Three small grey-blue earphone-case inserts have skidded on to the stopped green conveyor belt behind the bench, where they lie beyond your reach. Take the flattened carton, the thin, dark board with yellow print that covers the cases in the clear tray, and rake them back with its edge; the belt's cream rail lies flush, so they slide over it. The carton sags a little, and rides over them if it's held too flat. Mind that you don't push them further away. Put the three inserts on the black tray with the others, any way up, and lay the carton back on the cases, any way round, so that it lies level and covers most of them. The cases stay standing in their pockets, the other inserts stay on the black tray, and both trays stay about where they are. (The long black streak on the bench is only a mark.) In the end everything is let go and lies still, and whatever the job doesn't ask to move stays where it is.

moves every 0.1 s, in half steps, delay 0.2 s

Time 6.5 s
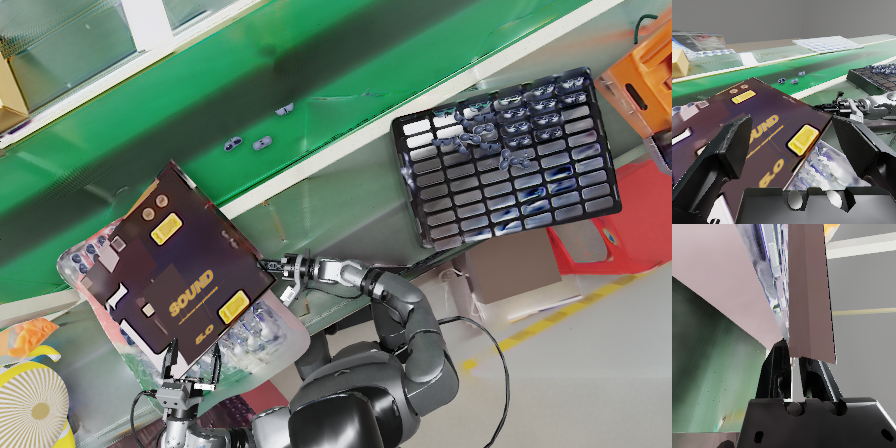C588 R445742228401512507489401511010e530715210 L424709190504523597600497496080e458717135

R498502491
R498502493
R500502494
R500502494
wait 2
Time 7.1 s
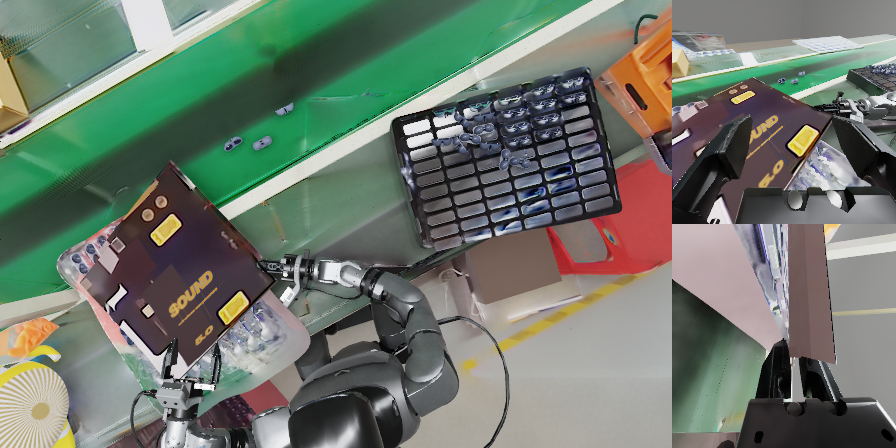C588 R444742228401512507489401511010e530715210 L424709190504523597600497496080e458717135

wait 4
R500482500510500511491
R500466500521500524491
R499450504529500532491
R497444510532502535491
R495442511527502530492
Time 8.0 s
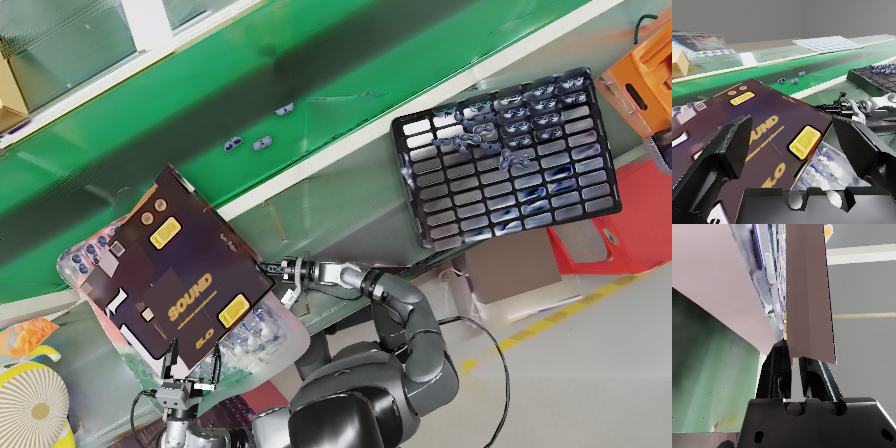C588 R445739227400505506495400504010e530715210 L424709190504523597600497496080e458717135

R494440513521502524491
R495454511512502516491
R497464510507502512491
R497474512504504509491
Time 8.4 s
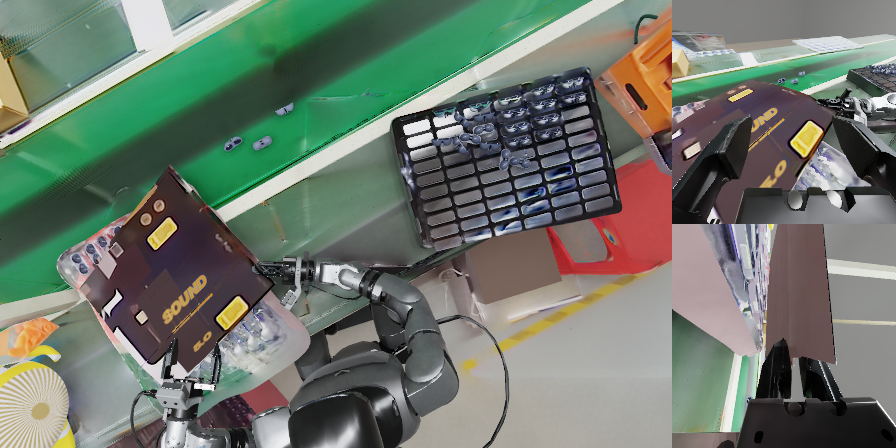C588 R444733227400492505508401492010e529715210 L424709190504523597600497496080e458717135

R499478512504504509492
R499480512504504507491
R499482510502502507491
R498484508502502507491
